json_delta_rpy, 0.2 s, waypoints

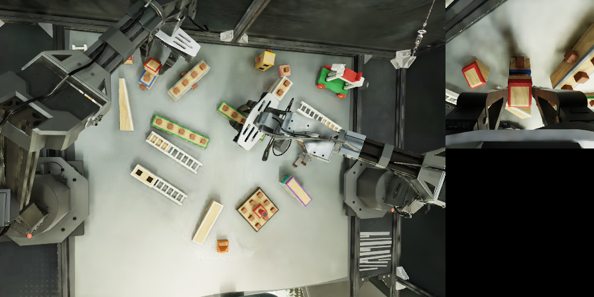R 210 -13 13, 14 22 -97, 84 -54 0, 31. L 324 213 56, -44 25 -86, -48 -88 0, 31. Camera 144 198 711, -3 -24 -97, 1 -97 24

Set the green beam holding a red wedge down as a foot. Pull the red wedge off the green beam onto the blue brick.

{"right": {"rotation": {"roll": 0.7, "pitch": 0.0, "yaw": -0.3}, "grip": 0.00}, "left": {"position": {"x": 0.8, "y": 0.4, "z": -11.7}, "rotation": {"roll": 0.0, "pitch": -0.3, "yaw": 0.1}, "grip": 0.00}}
